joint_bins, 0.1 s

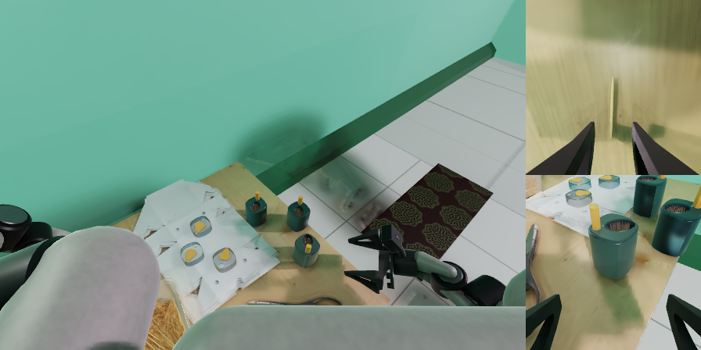R joints 33 64 1 -117 24 -17 -50, 358 -153 68, 29 89 -36, 95 -31 0, 85. L joints 16 80 4 -95 -58 -55 -39, 330 470 23, -1 -1 -100, -58 82 0, 30. Torso joints 240. Base. Camera 65 60 653, 69 0 -72, 0 -100 0

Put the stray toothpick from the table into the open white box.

128 128 128 128 128 128 128 243 128 126 128 129 127 128 128 85 128 128 128 128
